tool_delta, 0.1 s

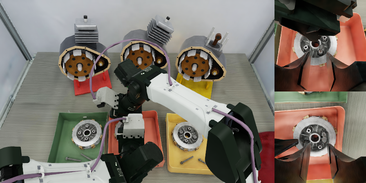R -34 620 339, -46 89 0, 0 1 100, 32. L -18 631 284, -2 38 92, 100 1 2, 31. Camera 709, 0 80 60, 100 0 0

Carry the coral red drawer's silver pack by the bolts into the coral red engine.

R500506510500501499501 L502504509498500499501
